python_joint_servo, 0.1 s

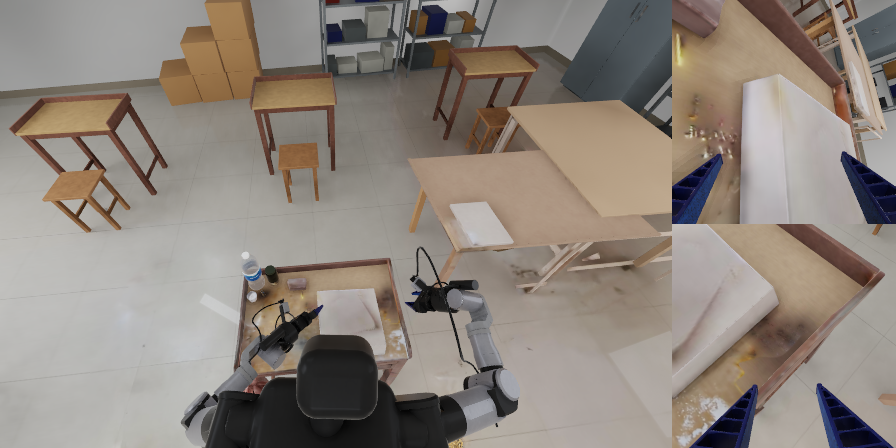R joints -28 -62 10 -81 -92 67 -142, 467 -321 144, 41 52 -75, 79 -61 0, 51. L joints -9 36 -31 -101 32 16 29, 443 82 66, 75 -52 -40, 2 -59 81, 103. Camera -55 -30 1303, 62 2 -78, 1 -100 -1
right.servo_j([-0.487, -1.084, 0.173, -1.413, -1.608, 1.169, -2.479])
right.gripper.move(0.051)
left.servo_j([-0.158, 0.633, -0.549, -1.762, 0.551, 0.274, 0.512])
left.gripper.move(0.103)

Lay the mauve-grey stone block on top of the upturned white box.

right.gripper.move(0.052)
left.servo_j([-0.145, 0.719, -0.510, -1.842, 0.560, 0.368, 0.495])
